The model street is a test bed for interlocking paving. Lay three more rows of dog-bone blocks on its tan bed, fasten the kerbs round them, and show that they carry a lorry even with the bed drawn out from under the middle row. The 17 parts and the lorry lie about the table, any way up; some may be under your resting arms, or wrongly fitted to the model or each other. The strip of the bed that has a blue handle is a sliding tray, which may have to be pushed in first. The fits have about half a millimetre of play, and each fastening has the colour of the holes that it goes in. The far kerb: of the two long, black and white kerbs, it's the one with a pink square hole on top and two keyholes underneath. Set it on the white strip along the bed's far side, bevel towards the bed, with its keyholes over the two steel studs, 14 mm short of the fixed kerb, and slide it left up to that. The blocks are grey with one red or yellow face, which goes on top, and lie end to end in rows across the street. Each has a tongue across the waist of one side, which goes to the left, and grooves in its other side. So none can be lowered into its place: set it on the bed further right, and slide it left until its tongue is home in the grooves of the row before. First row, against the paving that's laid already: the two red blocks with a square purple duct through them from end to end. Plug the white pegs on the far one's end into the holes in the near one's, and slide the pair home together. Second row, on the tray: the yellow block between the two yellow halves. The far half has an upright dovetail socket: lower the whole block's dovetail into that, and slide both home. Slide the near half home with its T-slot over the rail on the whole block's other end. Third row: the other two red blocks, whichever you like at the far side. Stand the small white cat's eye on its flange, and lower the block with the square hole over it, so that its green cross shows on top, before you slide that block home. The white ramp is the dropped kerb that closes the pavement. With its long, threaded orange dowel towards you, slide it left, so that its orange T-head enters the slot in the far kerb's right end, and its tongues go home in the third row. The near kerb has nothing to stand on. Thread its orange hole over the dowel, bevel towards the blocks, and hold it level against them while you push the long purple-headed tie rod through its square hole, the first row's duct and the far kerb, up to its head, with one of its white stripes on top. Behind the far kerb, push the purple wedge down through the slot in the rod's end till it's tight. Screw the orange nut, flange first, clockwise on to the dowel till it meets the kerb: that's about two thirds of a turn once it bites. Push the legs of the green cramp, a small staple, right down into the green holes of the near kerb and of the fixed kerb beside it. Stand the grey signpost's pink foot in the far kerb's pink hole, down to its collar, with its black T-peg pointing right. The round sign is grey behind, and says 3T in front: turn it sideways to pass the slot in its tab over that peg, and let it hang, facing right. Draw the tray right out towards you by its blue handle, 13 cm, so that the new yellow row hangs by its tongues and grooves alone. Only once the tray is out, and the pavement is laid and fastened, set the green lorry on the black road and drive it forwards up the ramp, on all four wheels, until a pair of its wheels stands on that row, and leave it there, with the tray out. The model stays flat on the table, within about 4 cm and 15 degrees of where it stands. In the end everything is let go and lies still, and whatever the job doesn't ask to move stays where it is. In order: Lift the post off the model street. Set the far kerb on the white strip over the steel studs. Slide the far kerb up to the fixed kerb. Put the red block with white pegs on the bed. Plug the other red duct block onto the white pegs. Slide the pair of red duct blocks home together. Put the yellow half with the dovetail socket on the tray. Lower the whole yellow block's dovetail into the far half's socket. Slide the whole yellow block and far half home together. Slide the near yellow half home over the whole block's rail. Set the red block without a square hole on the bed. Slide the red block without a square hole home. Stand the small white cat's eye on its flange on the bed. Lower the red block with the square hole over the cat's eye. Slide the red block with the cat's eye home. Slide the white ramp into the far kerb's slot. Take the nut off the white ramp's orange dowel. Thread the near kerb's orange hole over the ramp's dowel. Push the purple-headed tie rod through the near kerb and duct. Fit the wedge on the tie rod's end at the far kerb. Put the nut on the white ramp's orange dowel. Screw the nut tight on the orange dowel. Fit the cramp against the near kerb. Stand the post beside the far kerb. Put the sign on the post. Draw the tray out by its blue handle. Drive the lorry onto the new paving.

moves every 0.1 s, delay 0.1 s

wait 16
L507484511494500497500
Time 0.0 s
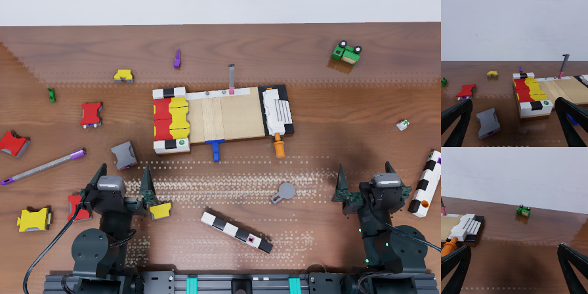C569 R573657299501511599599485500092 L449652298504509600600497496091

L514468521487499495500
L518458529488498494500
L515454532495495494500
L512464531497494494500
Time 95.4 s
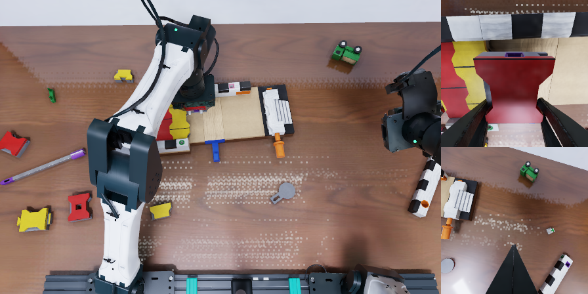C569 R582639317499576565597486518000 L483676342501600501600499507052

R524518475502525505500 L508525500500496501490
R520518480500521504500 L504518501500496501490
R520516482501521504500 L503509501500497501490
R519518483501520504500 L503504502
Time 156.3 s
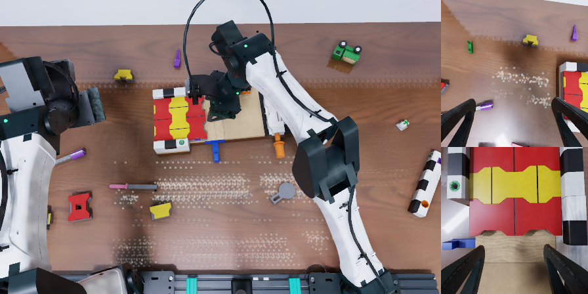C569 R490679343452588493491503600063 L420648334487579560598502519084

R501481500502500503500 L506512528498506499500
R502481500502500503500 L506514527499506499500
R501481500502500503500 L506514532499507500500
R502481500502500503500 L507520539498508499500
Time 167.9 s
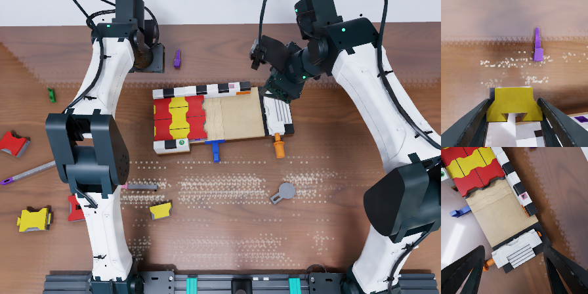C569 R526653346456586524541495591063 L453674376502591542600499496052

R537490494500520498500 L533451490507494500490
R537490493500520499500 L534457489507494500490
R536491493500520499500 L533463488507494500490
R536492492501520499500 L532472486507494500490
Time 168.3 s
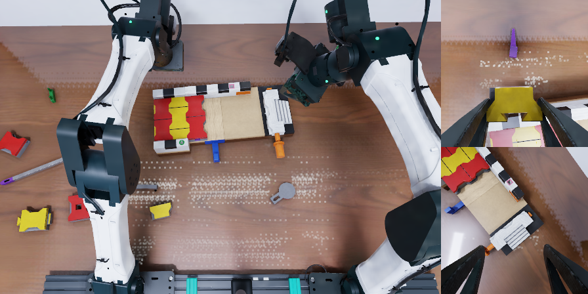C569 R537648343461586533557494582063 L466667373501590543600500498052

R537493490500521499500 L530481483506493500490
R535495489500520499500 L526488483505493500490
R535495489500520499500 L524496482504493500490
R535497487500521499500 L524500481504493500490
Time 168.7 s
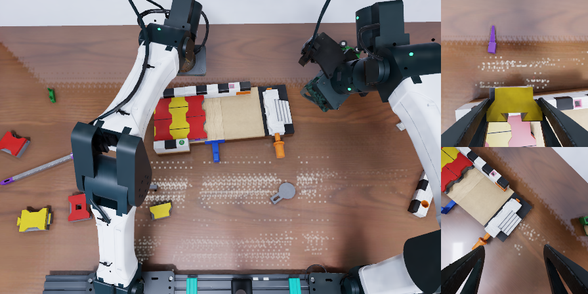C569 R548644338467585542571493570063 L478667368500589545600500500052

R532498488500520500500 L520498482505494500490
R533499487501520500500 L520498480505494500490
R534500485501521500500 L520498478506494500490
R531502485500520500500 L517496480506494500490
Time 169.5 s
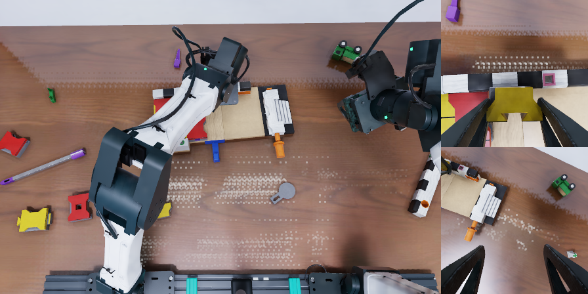C569 R567641326482581556591492540063 L496679356497587548600501505052

R533506480502523501500 L501512490503496500490
R526507484500519501500 L495506495503496500490
R526507482501520501500 L494499496502497500490
R530510479502523502500 L494494498502498500490
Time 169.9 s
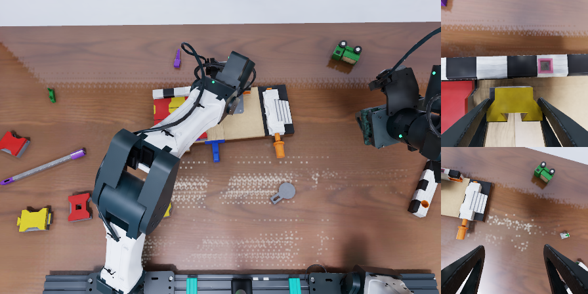C569 R574641320491578562597492524063 L498684353497587549600500507052

R535513472502526503500 L495493499503498501490
R535511472503527503500 L495493499503498501490
R524509482501520502500 L495493498
R522511484501519502500 L495494498
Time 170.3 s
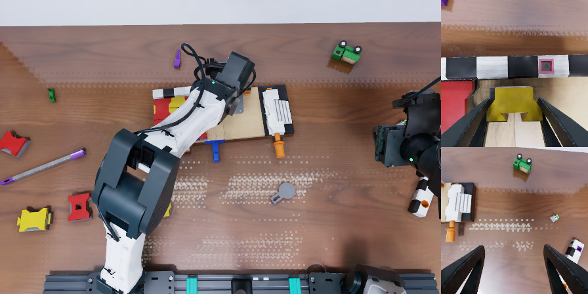C569 R583643310503574567600495502063 L498684353497587550600500507052

R521513485501519502500 L495493498
R522514482501519502500 L495493498
R518509489500515501500 L495493498
R516509491500513501500 L495493498
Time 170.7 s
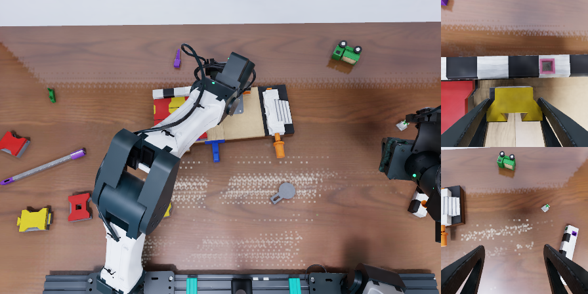C569 R587645305511572569599497487063 L498684353496587550600500507052

R515510492500512501500 L495493498
R514511491499512501500 L496493498
R513508492499511501500 L497491499
R512508493499511501500 L498490500
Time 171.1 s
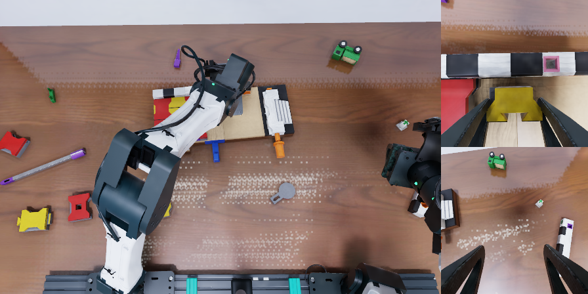C569 R589647302516571569598499479063 L497685352495587549600501508052

R512508494500510500500 L498490500
R512508494500510500500 L498490499
R512508494499510501500 L498490499
R511507496498508501500 L498490499
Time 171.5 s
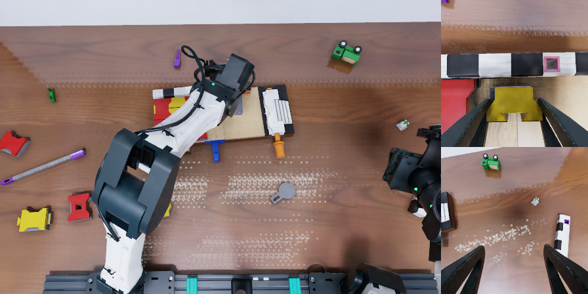C569 R591648299519569570596500474063 L497685352495587549600501508052

R509506498498507500500 L498490500
R507506499497505500500 L498489500
R507505500497505500500 L499489500
R506505500498505500500 L499489500
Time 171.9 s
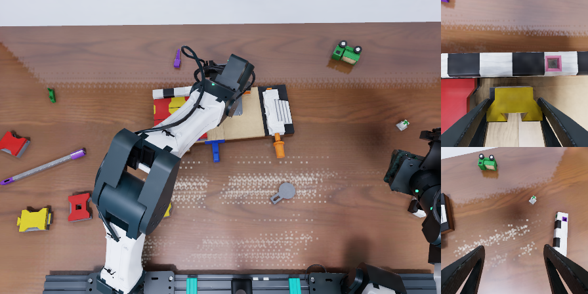C569 R592648299521569569596501471063 L497685352495587549600501508052

R506505500498504500500 L499489500
R506505500497504500500 L499489500
R506505500497504500500 L499489500
R506505501497504500500 L500491501
R506505501497504500500 L500495500
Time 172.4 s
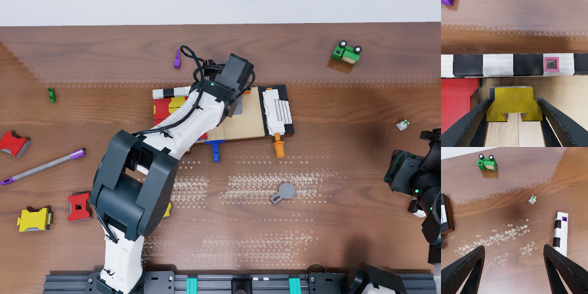C569 R592648299521569569596501471063 L497683352495586551600501508052

R506505500498504500500
R506504500498504499500
R506505500497504500500
R506505501497504500500
R506505501497504500500 L498505502
R506504501497504500500 L497508503
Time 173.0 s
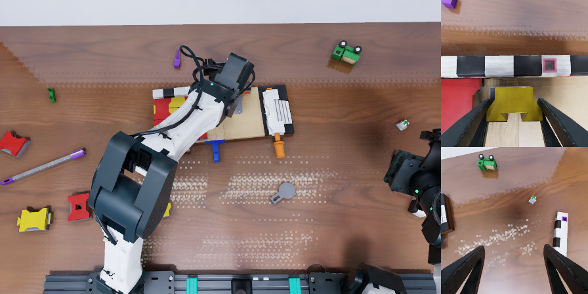C569 R592648299521569569596501471063 L497683352495586552600500509052

R506504501498504499500 L496510503
R506504501498504499500 L495512503
R506505500497504500500 L495514503
R507505500497504500500 L495517503
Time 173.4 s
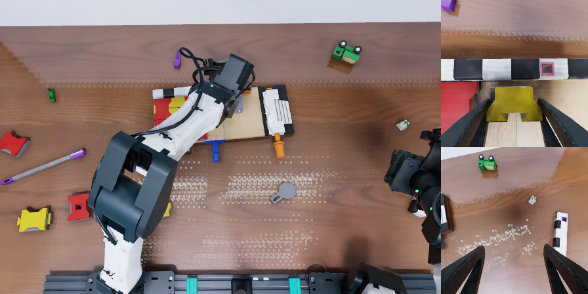C569 R592648299521569570596501471063 L497683353496584553600499509052

R506505500497504500500 L495519504497501501490
R506505500497504500500 L494522505496501502490
R506505501497504500500 L493523504495501502490
R506505501497504500500 L493522503495501502490
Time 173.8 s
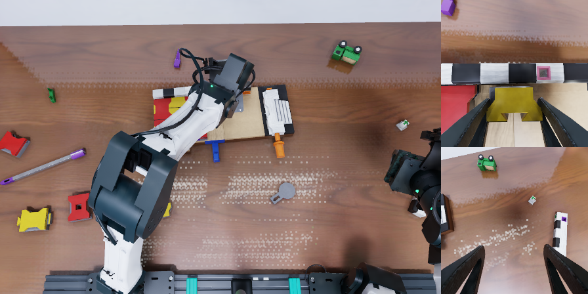C569 R592648299521569570596501471063 L498683354497584555600498508052

R506505500497504500500 L493520503496501502490
R505505500497504500500 L494519503496501502490
R506505500497504500500 L494519503496501502490
R506505501497504500500 L493520502496500502490
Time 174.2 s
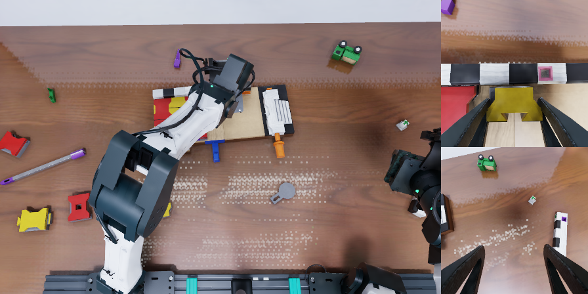C569 R592648299521569570596501471063 L498683354497584555600498508052

R505505501497504500500 L494520502495500502490
R506505500497504500500 L493520502495500502490
R506505500497504500500 L493520502495500502490
R506505500497504500500 L494519502496500502490
R505505501497504500500 L494519502496500502490
R506505501497504500500 L493519502495500502490
R506505500497504500500 L493519502495500502490
R506505500497504500500 L493519502496500502490
R506505500497504500500 L500500500500500500490
R505505501497504500500
R506505501497504500500
R505503500498503500500 L497501501
R504503500498503500500 L497501501
R504503500498503500500 L498501501
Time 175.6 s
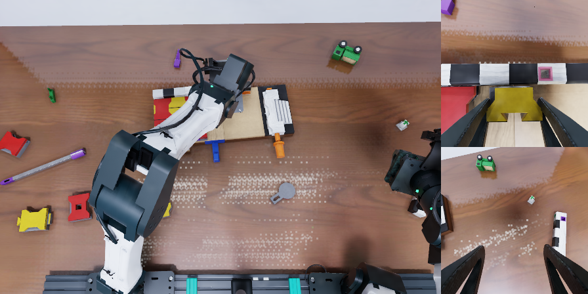C569 R592648298522569569595500470063 L498683354497584555600498508052

R504503500498503500500 L502501499
R504503500498503499500 L505501498500501500490
R504503500498503499500 L503501498
R504503500498503500500 L502501499
R504503500498503500500 L502501499
R504503501 L502500499
R503503501 L502500499
R503503501 L502500499
R504503500 L502500499
R504503500 L503500499
R503503501 L502500500
R503503501
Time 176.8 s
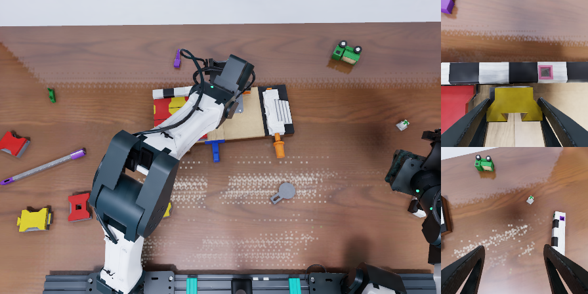C569 R593648298523569569595500469063 L498684354497584555600499508052

R504503500
R504503500
R503503501
R503503501 L498502501499500500490
R503503501 L496504501498500501490
R503503501 L494506501
R503503501 L495506501
R504503500 L494508500496500501490
R504503500 L492510500495500502490
R503503501 L491511501495500502490
R502503501 L493509503497500501490
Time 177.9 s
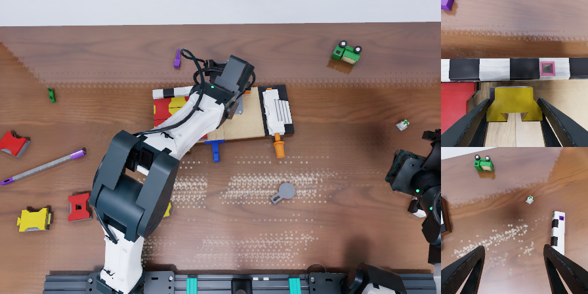C569 R593648298523569569595500468063 L497684353496585553600500508052

R503503501 L494508504
R502502501 L495509504
R502502501 L495509504
R502502501 L495509504
R502502501 L495509504
R502502501 L495509503
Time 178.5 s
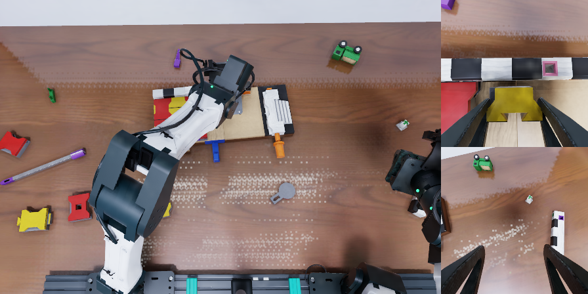C569 R593648298523569569595500468063 L497684353496585553600500508052

R502502501 L496508503
R502501501 L499507502
L500507501
L500507501
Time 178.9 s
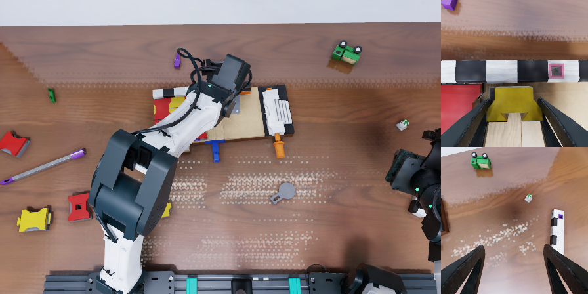C569 R594649298524570567594500467063 L496685354495585553600500509052

L500507501
L500507502
L500507502
R500498500 L500505501
R500498500 L500503501
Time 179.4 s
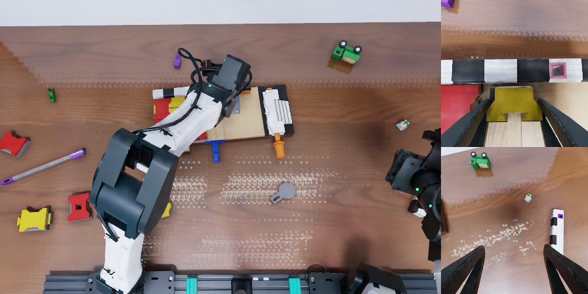C569 R594649298524570567594499467063 L496686354495585552600500508052

R500498500 L500502501
R499498500 L500502501
R500498500 L500502502
R500498501 L500502502
R499498501 L500502502
R499498500 L500502502
R499498500 L500503501
R499498501 L500503501
R499498501 L500502501
R499498501 L500505502
R499498501 L500507503
R499498501 L499508504
R499498500 L499509505
R499498500 L500507505
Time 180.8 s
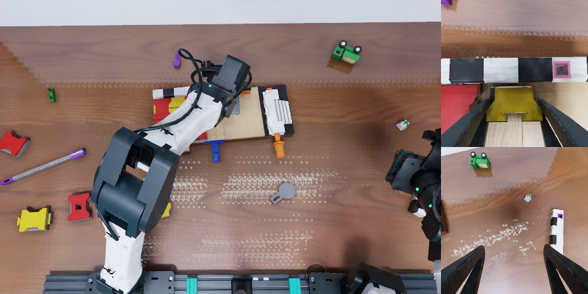C569 R594649298524570567594499466063 L495687354495586551600501508052

R500498500 L501504505
R500498500 L501504504
R500498500 L501504504
R500498500 L501504503
R500498500 L501504503
R500498500 L501504503
L501504503
L501504503
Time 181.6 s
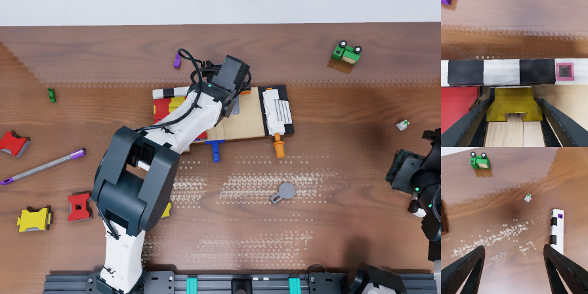C569 R594649298524570567594499466063 L495687354495586551600501508052

L500504502
L500504501
L499504500
L499504500
L499504500
L500503500
L500504500
L499504500
L499503500
L499504500
L499504500499500500514
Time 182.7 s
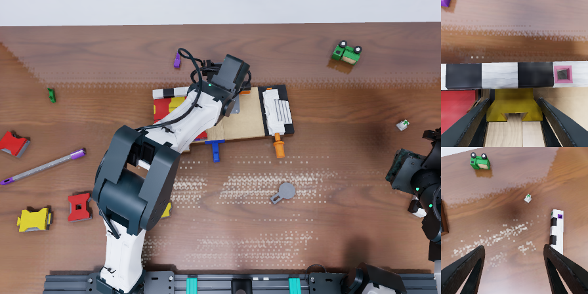C569 R594649298524570567594499466063 L495687355496586552600500508052

L499504500499500500511
L499503500499500500509
hold
hold
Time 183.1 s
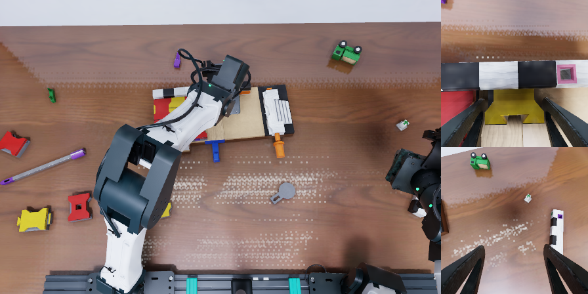C569 R594649298524570567594499466063 L495688355496586551600500508062

hold
L499481500
L498464500
L496449503502499500500
L494437506505498499500
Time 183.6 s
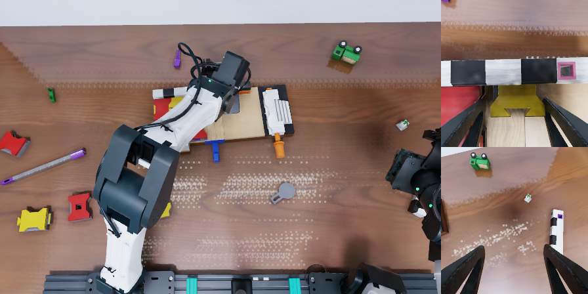C569 R594649298524570567594499466063 L494686354494588547600503508062

L481443507506495498522
L469452508506492497522
L459465505504490498511
L457473502503489498500
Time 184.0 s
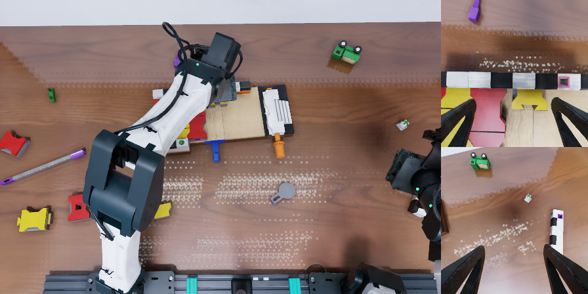C569 R594649298524570567594499466063 L487675356491588547599502514083

L459476499502489498500
L459477495502489498500
L458480492501489498500
L457483489500488498500
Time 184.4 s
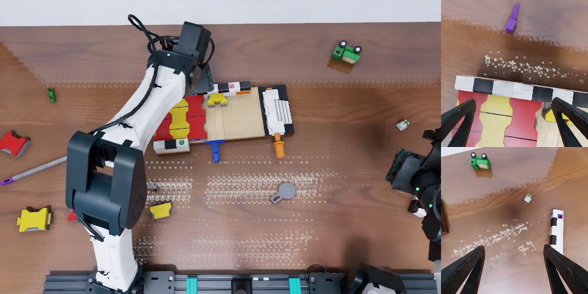C569 R594649298524570567594499466063 L472672359486588546597502525084

L457485487500488498500
L458486485500488497500
L459487483500488497500
L460486482500488497500
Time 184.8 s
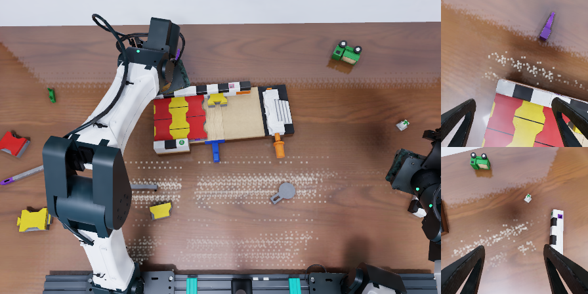C569 R594649298524570567594499466063 L457670358481589542593502537084

L461486480500488498500
L461487479500488498500
L461487478500487498500
L462488476500487498500
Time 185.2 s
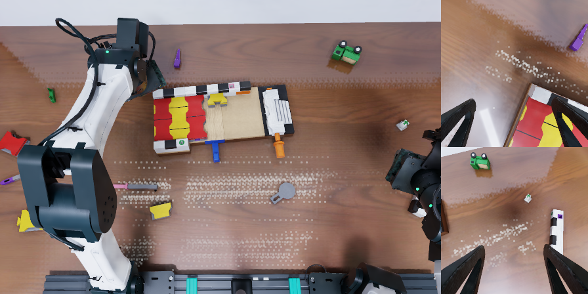C569 R594649298524570567594499466063 L442669354477590538587501549084

L463488474500487497500
L464489473500487497500
L465489472500487497500
L466490470500487498500
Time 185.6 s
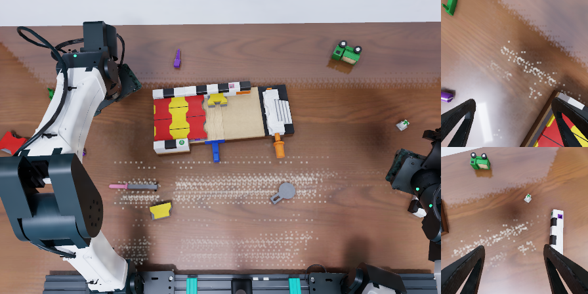C569 R594649298524570567594499466063 L428668348474591533579501561084

L467491469500487498500
L469492468500486498500
L469493466500486497500
L472494467500487497500
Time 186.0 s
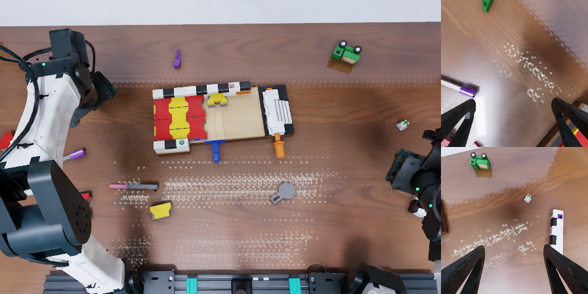C569 R594649298524570567594499466063 L415667341471592527570501571084

L472495466500487497500
L474496465501487498500
L477497466500487498500
L478498465501487498500
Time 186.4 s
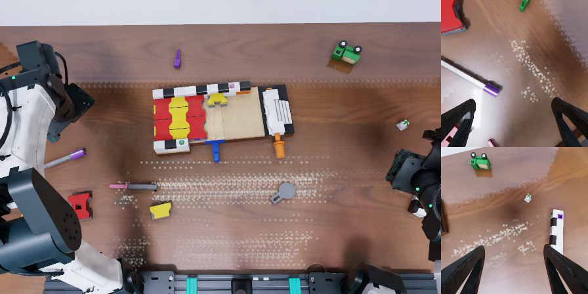C569 R594649298524570567594499466063 L403668332469593522559501580084

L478499464501487498500
L480499466501488498500
L481499467501487498500
L482500465501487498500
